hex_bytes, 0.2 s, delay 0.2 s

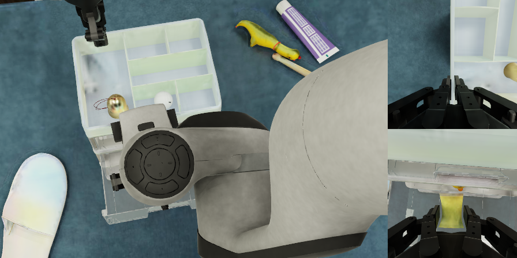R -67 760 287, -10 94 32, 97 1 26, 38. L -150 620 469, 0 100 0, 19 -1 -98, 5. Camera 858, 0 90 44, 100 0 0

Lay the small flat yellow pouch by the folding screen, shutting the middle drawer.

7C68606C97FA7CA829FEA800800800800800800FF0
